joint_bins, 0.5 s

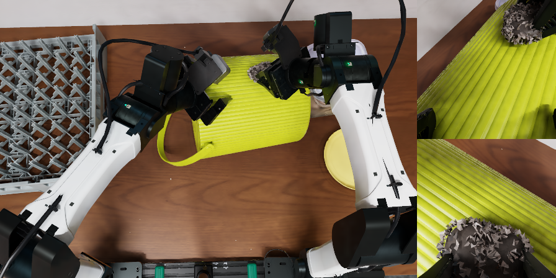R joints 3 100 94 -52 -30 -28, 428 -154 255, 44 51 -74, 66 -74 -13, 44. L joints -29 98 80 -20 20 19, 402 -40 255, 49 -66 -57, -83 -56 -7, 90. Camera 66 -15 885, 32 -1 -95, -3 -100 0

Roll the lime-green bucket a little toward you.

128 125 124 129 128 128 104 128 127 145 111 129 129 255
